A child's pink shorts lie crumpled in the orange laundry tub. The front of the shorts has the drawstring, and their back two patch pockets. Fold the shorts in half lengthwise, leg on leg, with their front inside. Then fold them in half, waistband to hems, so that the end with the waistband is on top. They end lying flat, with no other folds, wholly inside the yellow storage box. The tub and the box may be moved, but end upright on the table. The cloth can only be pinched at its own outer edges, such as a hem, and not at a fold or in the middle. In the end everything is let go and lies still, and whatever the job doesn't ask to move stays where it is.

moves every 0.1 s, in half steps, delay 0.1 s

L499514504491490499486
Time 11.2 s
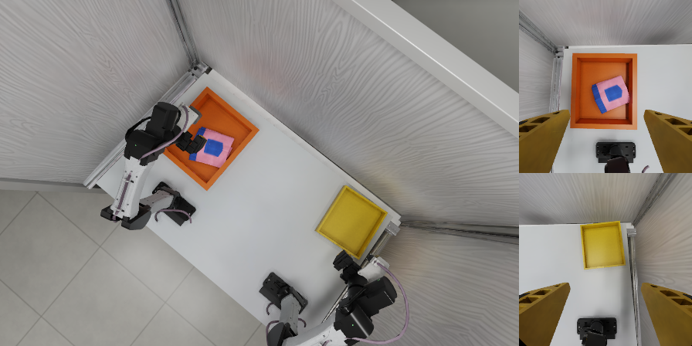C584 R577738197533586538577499436094 L438740309531588537578499437094

L500526510485478497486
L500540517476466495477
L500546520472458494484
L499546522472454494479
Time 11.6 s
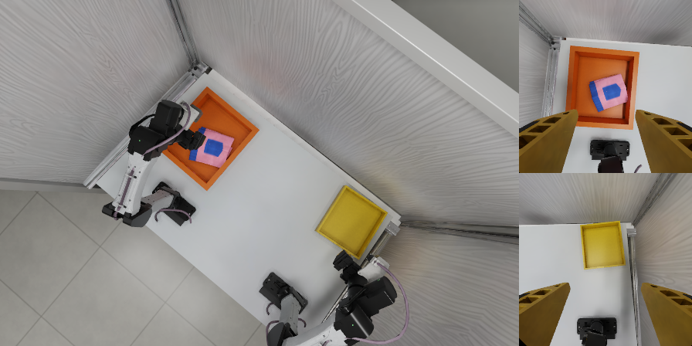C584 R577738197533586538577499436094 L438744310529590532583493445069

L496544522473450493486
L495544524475448494483
L497544525476448495490
L498544526475448497490
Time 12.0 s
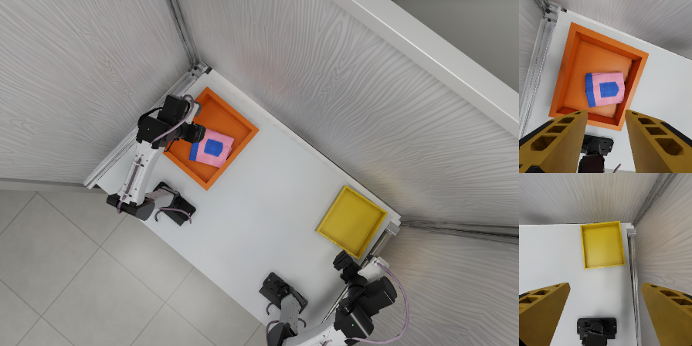C584 R577738197533586538577499436094 L438752312524594523593485466045

L497546525477448498494
L497546525476446500500
L497544525477446501500
L496544526477446501500
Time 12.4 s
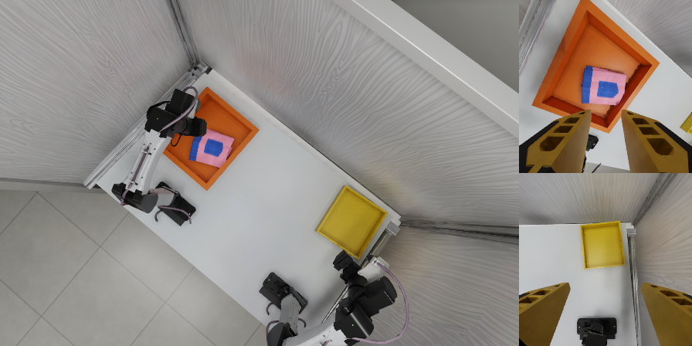C584 R577738197533586538577499436094 L439759315519597515598482491037

L496544526479446502500
L496542526480446503500
L496542526480446503500
L496542529482444504500
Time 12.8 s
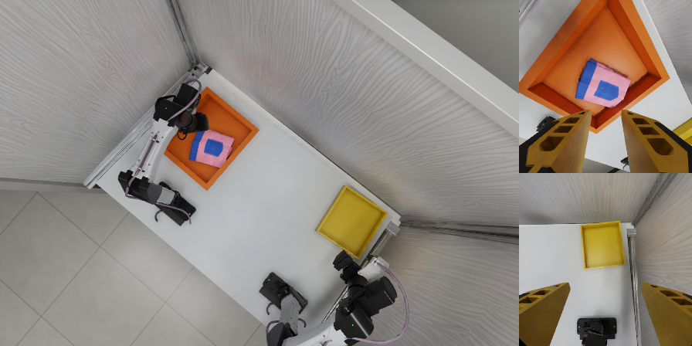C584 R577738197533586538577499436094 L438767318514599506597485518037

L496542529483444507500
L499540532484446508500
L498536533487446508500
L497532538489446509500
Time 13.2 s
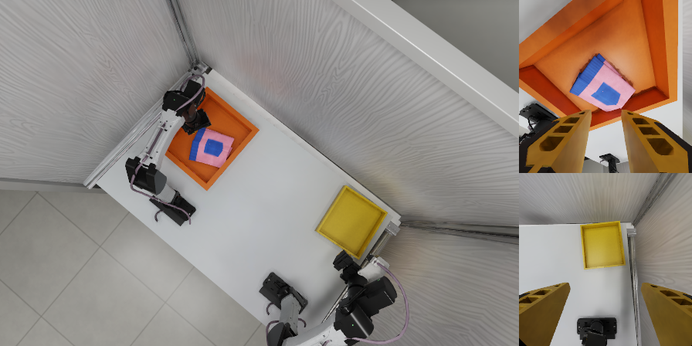C584 R577738197533586538577499436094 L438777320508600495590495543037

L499530539489444509500
L499532539489444512500
L500534537489444512500
L499534536488446513500
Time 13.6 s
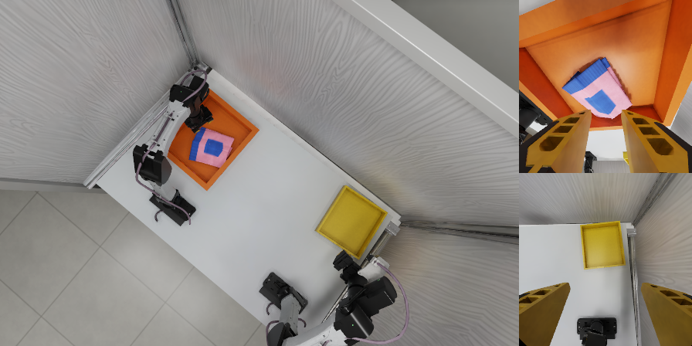C584 R577738197533586538577499436094 L438784324505599487577504564037

L497534535489446515500
L498532533491448516500
L498526530492454514500
L498520530495460514500
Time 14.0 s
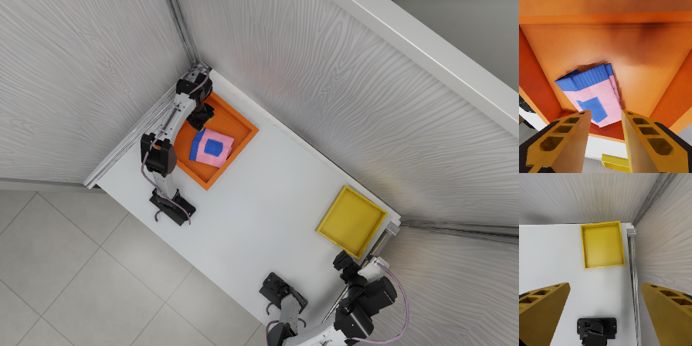C584 R577738197533586538577499436094 L438791327501598479559517579037

L497510525499472509500
L498508523500476507500
L498506523500478507500
L498510523500478507500
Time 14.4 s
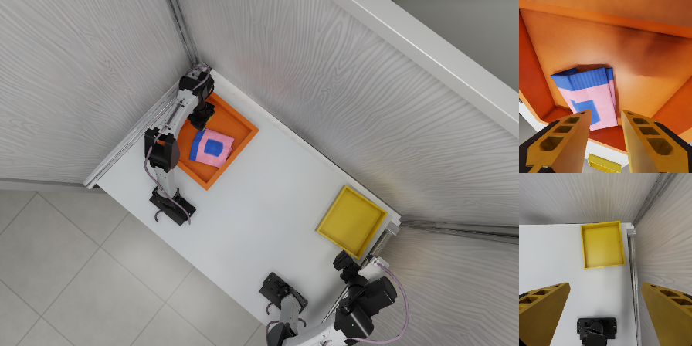C584 R577738197533586538577499436094 L438794328499597475547523585037

L496514522499478509500
L496514522499478509500
L496510522500482507500
L496504519501486506500
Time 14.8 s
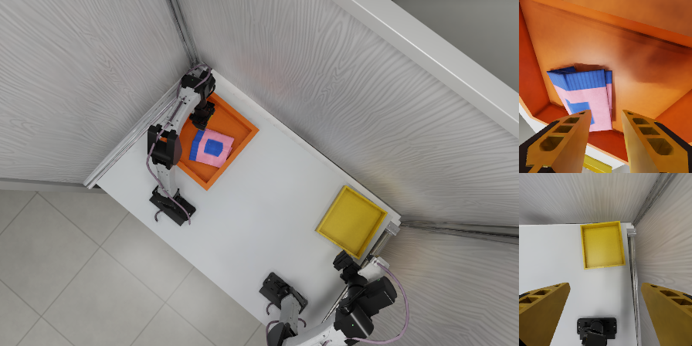C584 R577738197533586538577499436094 L439797329498596472539527588037

L497498518503490502500
L497496518503494502500
L497496518504494501500
L497498518504496501500
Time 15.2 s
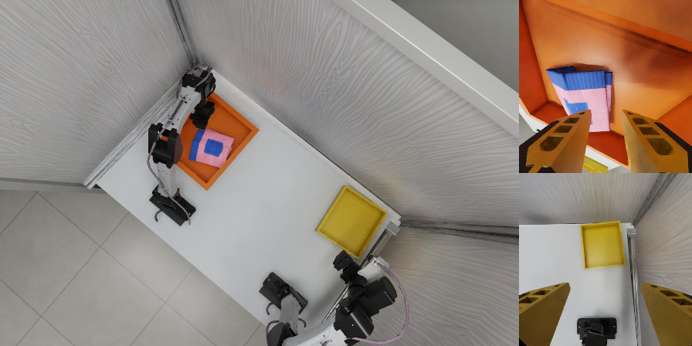C584 R577738197533586538577499436094 L438797330498596471536528589037

L496500512
L499500509
L499500504
hold
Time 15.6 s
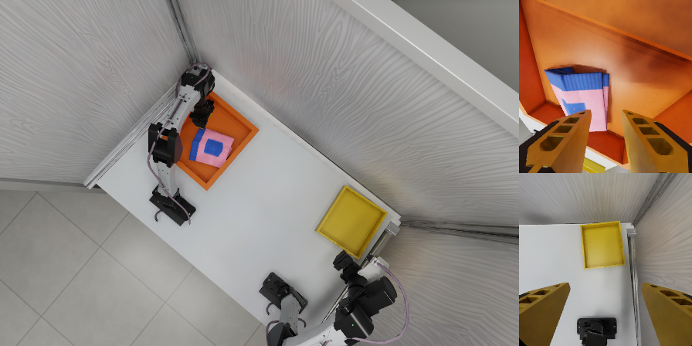C584 R577738197533586538577499436094 L438797332498596472534527590037

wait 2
L497510493502498501500
L493520485
L488532469498496503500
L485528459495498504500
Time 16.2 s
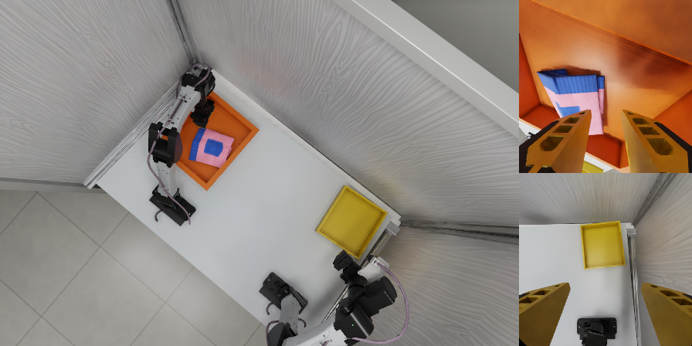C584 R577738197533586538577499436094 L438801332498596473533526591037

L489514467
L493502475
L496498478
L496498478
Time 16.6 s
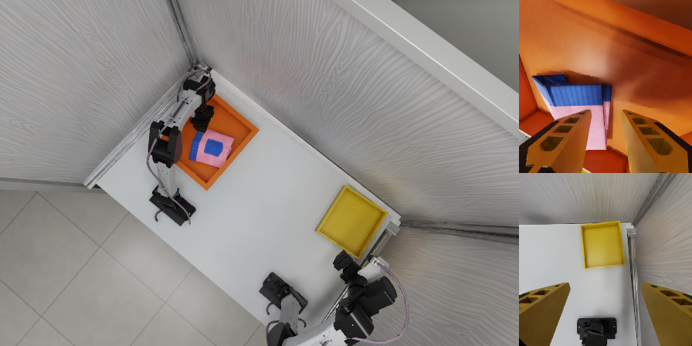C584 R577738197533586538577499436094 L436807329497596471532529590037

L499494482
L500494483
L502496484
L501498481
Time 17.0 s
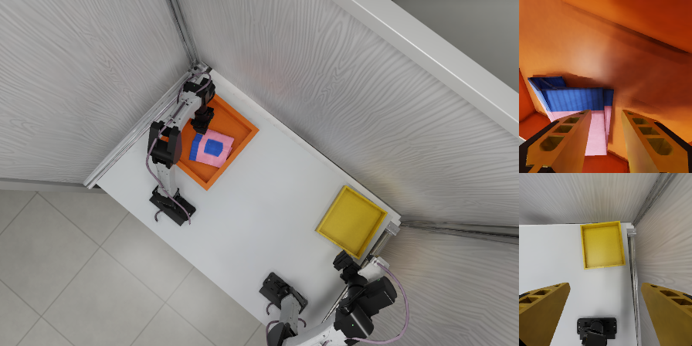C584 R577738197533586538577499436094 L436809328497596471531528591037

L501502478
L502500477
L502500477
L502498477
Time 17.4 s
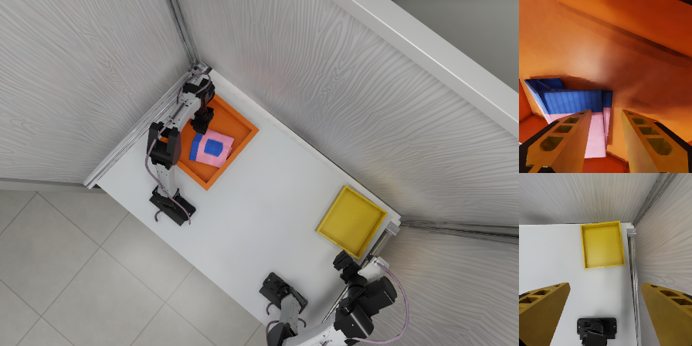C584 R577738197533586538577499436094 L436809328497596473531526591037

L502498477
L502498477
L502498477
L503498482
L505498489
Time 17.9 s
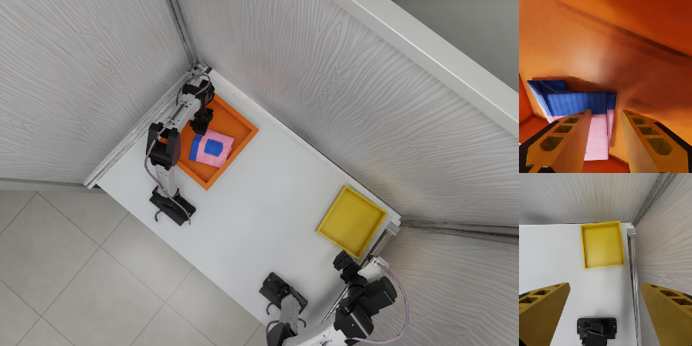C584 R577738197533586538577499436094 L435809327496596473531527591037

L507498493
L507498493
L506498495
L507498497
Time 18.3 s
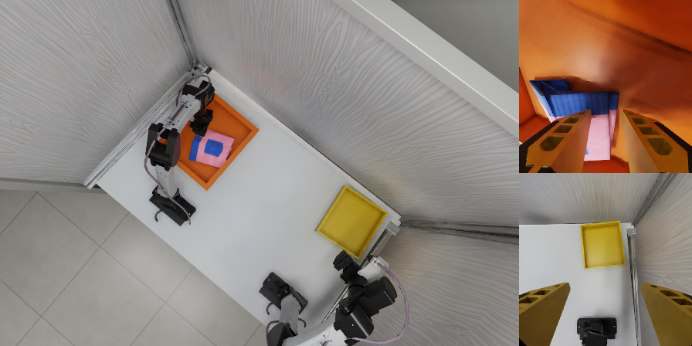C584 R577738197533586538577499436094 L435809326495596473531527591037

L506498499
L506498499
L504498501
L503498500
hold
L503500500500500497463
L502500501501500498463
L502500501501500498487
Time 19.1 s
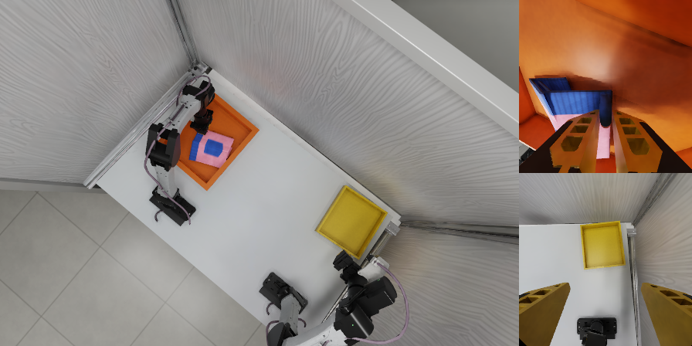C584 R577738197533586538577499436094 L435809325496596472531527591013

L500500500500500500489
L500500500500500500489
L499500502500500500489
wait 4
L500488500500504497490
L501474498500510493490
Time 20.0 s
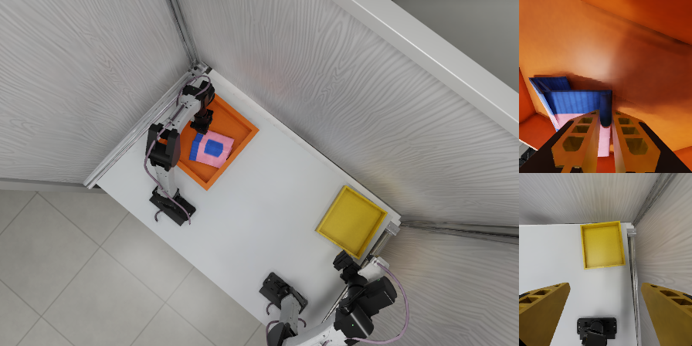C584 R577738197533586538577499436094 L436809325497596472531527591012

L502446497502520484490
L503420502506530477490
L504400508511538471490
L505392514517542466490
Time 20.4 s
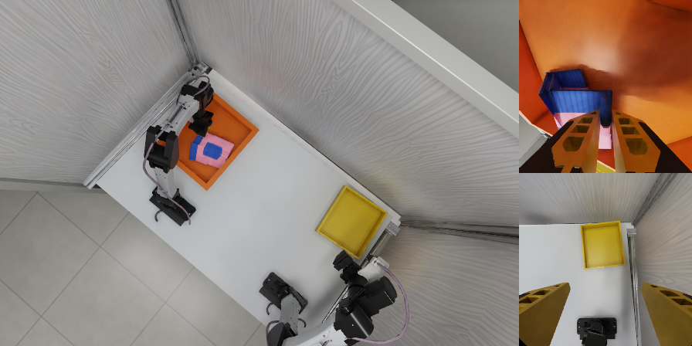C584 R577738197533586538577499436094 L437802321501594467542529586012

L503400512519542464490
L501408508520542462490
L505416504523542462490
L506420499524542460490
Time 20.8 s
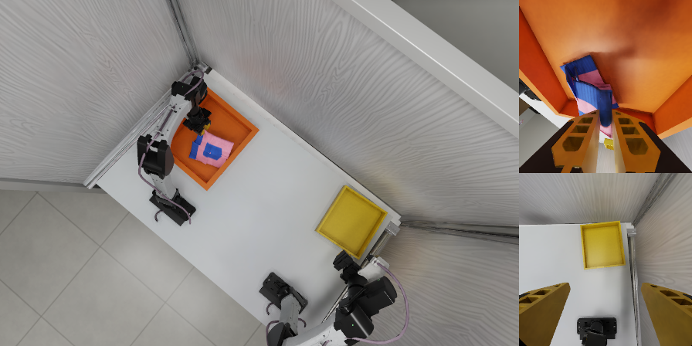C584 R577738197533586538577499436094 L439788319513594470562516577012

L507422497527540460490
L506426495528538458490
L507430487528536458490
L505436479527536460490
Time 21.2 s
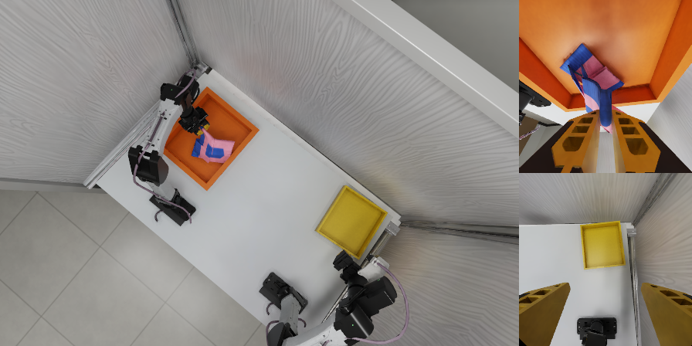C584 R577738197533586538577499436094 L441777317528593477577493564012

L506442475527534463490
L507446473527534463490
L508448471530532462490
L510448470531532461490
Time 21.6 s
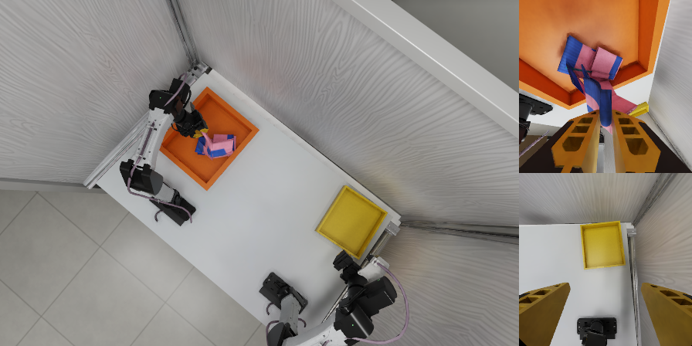C584 R577738197533586538577499436094 L443768312543588482582470548012

L511448468533530462490
L514448471535530461490
L514448468537528463490
L515448466537528463490
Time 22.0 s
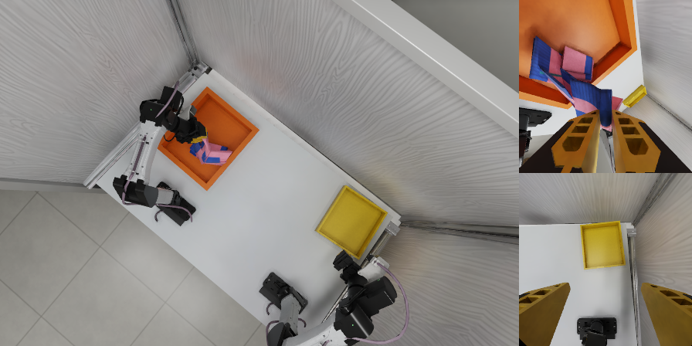C584 R577738197533586538577499436094 L445760306558581487580448530012

L515446462537528465490
L518444461539528467490
L519442457539528467490
L522440449541528468490
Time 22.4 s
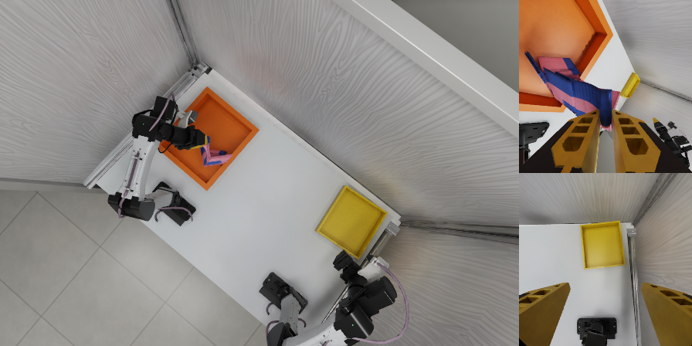C584 R577738197533586538577499436094 L448751298570571492571430508012

L526434440540532469490
L531428431540534472490
L536422420539536477490
L536418413538536478490
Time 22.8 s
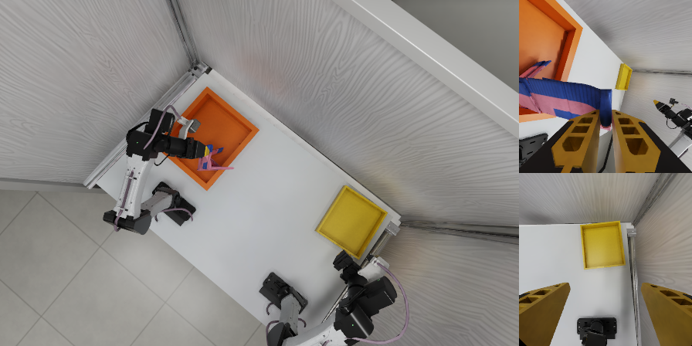C584 R577738197533586538577499436094 L452741288579561493559421483012

L539412405538534478490
L541406403540532479490
L535418411530524482490
L527434428523512489490
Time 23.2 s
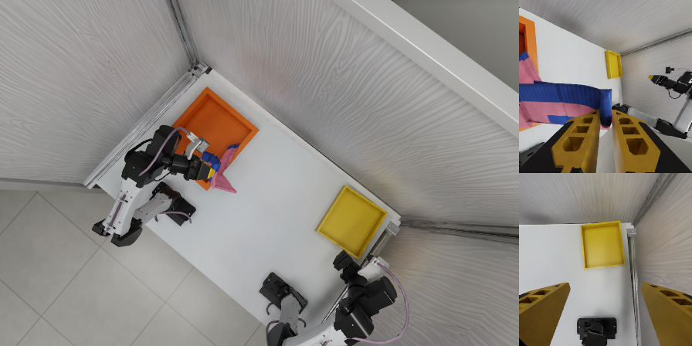C584 R577738197533586538577499436094 L459729269583553484541421454012

L524448443516504495490
L517462470511496498490
L517462473511494498490
L522458466515496496490
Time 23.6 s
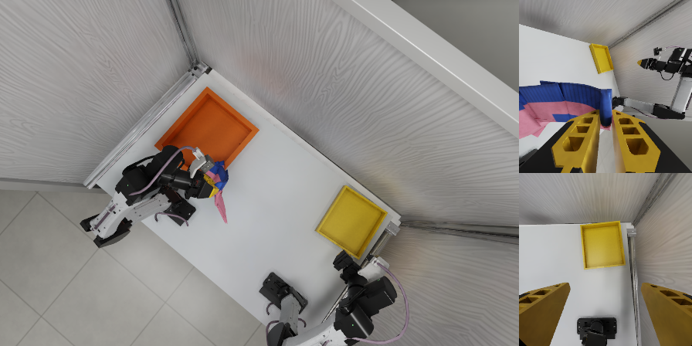C584 R577738197533586538577499436094 L464722256584550478530423443012

L526450454517498493490
L516456477515492493490
L519456481514488495490
L527454473515490493490
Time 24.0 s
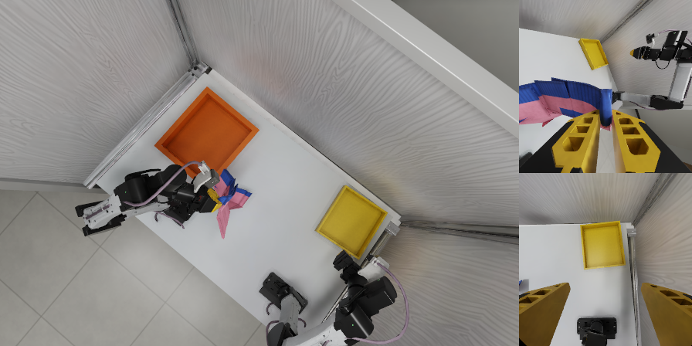C584 R577738197533586538577499436094 L467718245582550473523426437012

L534446460517494490490
L527456483514488491490
L532460486513486492490
L536456477513488492490
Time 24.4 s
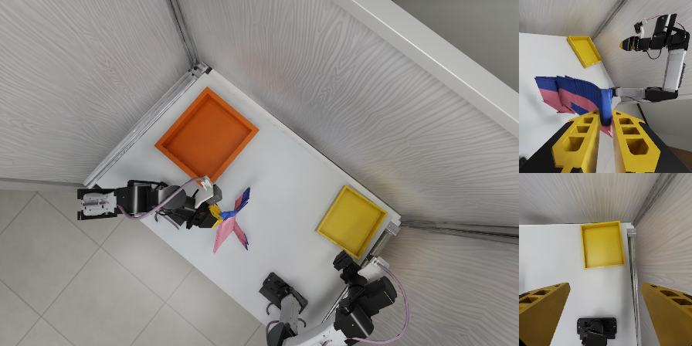C584 R577738197533586538577499436094 L469713234581549469516429431012

L541446461514492488490
L534454480511490488490
L536456481510488490490
L536446471509492487490
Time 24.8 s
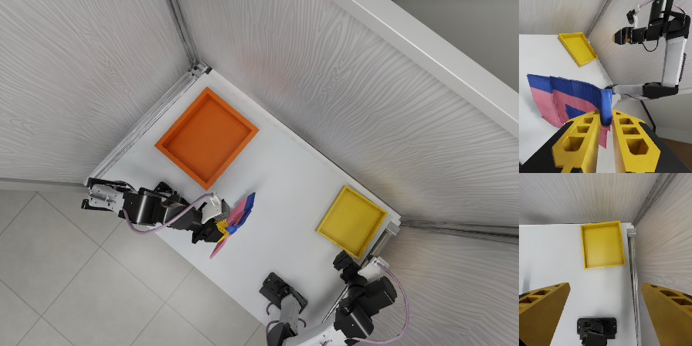C584 R577738197533586538577499436094 L474710225579551466512433427012

L538444454511496488490
L534460473509492491490
L536460474507492490490
L534458470506494492490
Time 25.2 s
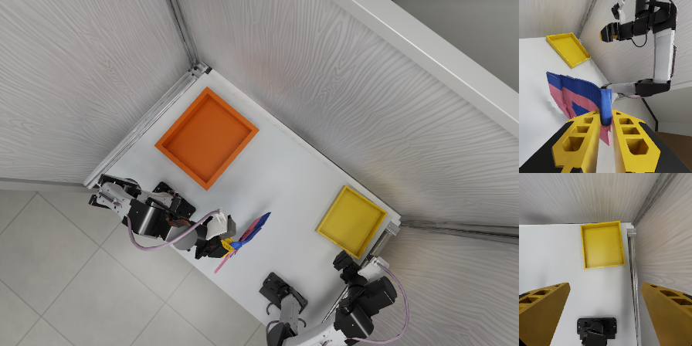C584 R577738197533586538577499436094 L478705214578550463506436424012

L533454465504496491490
L531464478504494491490
L528468486504492491490
L524468490503492492490
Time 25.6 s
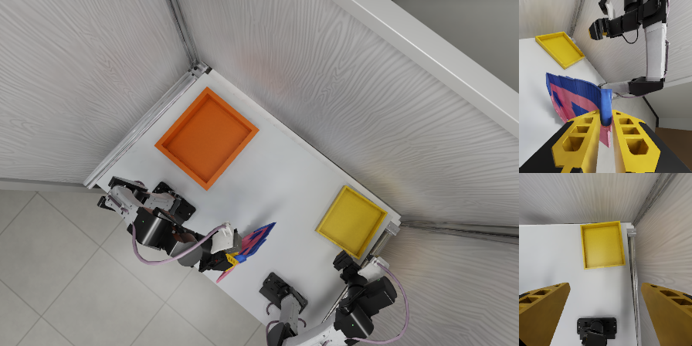C584 R577738197533586538577499436094 L481701206577551460502437422012

L524468490503492492490
L525472493503492492490
L522474496501492491490
L519476501501490491490
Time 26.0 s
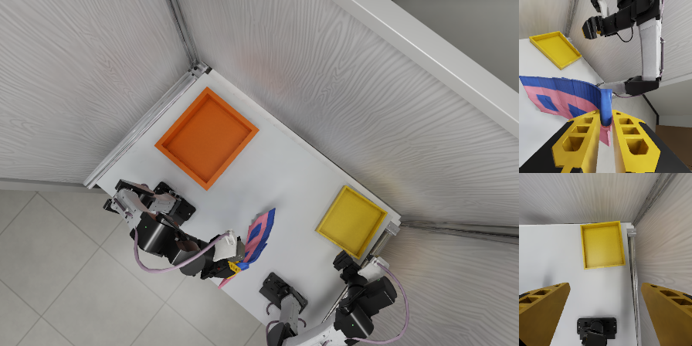C584 R577738197533586538577499436094 L483699202576551459500438422012

L518478503501490491490
L519476501503490492490
L520478500502490494490
L520480502502490494490
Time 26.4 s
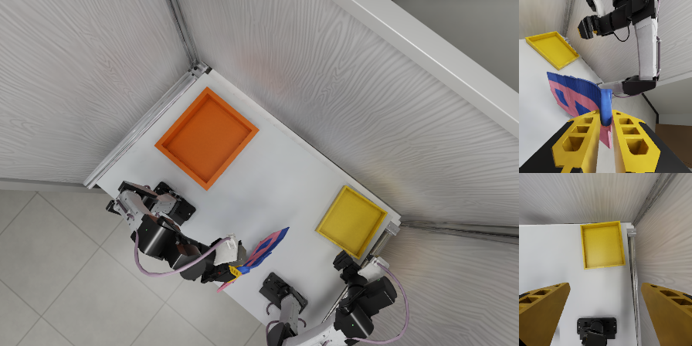C584 R577738197533586538577499436094 L483698200575551458498438422012

L519484509500490493490
L515482513500488493490
L515482513500488493490
L515482513500490493490
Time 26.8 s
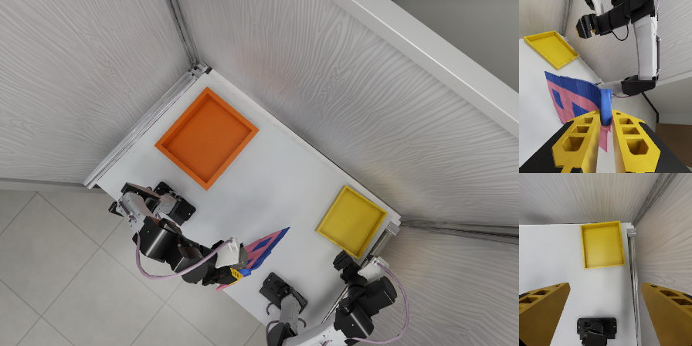C584 R577738197533586538577499436094 L484698199575551458498438422012

L515484513500490493490
L513490512502490494490
L510492510501492496490
L507492507501494496490
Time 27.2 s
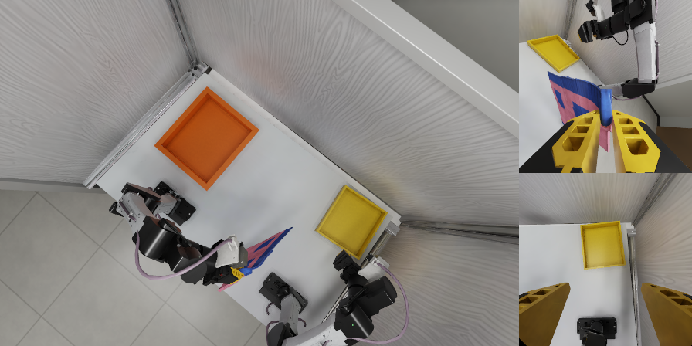C584 R577738197533586538577499436094 L485697200577550460499438421012

L503494502
hold
hold
hold
